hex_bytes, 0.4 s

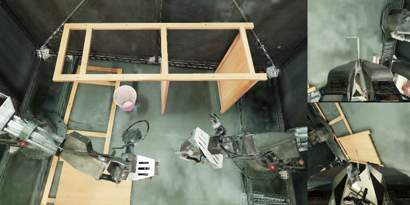R 94 650 89, -71 70 0, 62 63 -46, 23. L 11 677 39, 62 78 2, 78 -62 -5, 2. Camera 890, 1 93 38, 100 -1 0

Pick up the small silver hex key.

8008008008008008008EB8498DE84673379F79AFFF
